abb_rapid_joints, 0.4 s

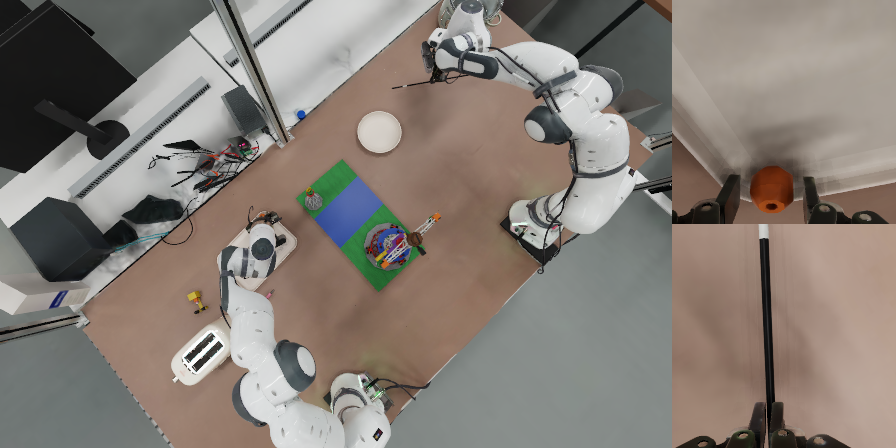R joints 4 46 -20 -82 19 124 -78, 711 -662 62, -1 0 -100, 85 -53 -1, 5. L joints 1 52 -17 -91 53 169 139, 770 315 24, 49 -12 -87, 23 97 0, 42. Camera 409 205 1181, 10 -9 -99, -68 -74 0
T_ROB_R: MoveAbsJ [3.7,46.5,-20.4,-81.6,19.4,124.4,-77.7], vmax, fine, tool0;
T_ROB_R: g_MoveTo 5.3;
T_ROB_L: MoveAbsJ [1.1,51.5,-16.6,-90.6,53.0,169.0,139.3], vmax, fine, tool0;
T_ROB_L: g_MoveTo 42.3;

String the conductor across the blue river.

T_ROB_R: MoveAbsJ [3.7,46.5,-20.4,-81.4,19.4,124.4,-77.7], vmax, fine, tool0;
T_ROB_R: g_MoveTo 0.5;
T_ROB_L: MoveAbsJ [1.6,51.2,-17.2,-91.0,52.6,168.5,139.8], vmax, fine, tool0;
T_ROB_L: g_MoveTo 2.9;
